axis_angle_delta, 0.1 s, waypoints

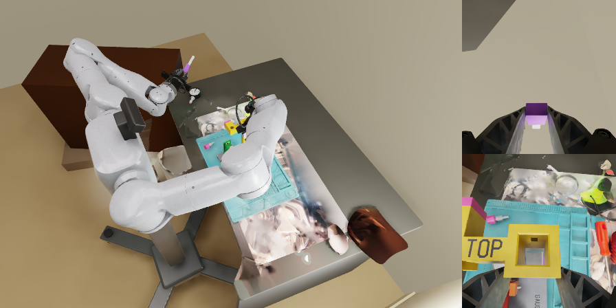R 464 74 213, -2 50 -87, 100 3 0, 36. L 360 483 256, 74 66 -12, -60 73 31, 19. Camera 68 -577 1118, 26 51 -82, 89 -45 0

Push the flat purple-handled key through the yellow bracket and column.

right position: 0.0 0.0 0.0; rotation: 0.52 0.10 0.85 0.4; gripper: 2.0
left position: 0.5 -1.4 0.2; rotation: 0.73 0.04 -0.69 9.5; gripper: 0.4
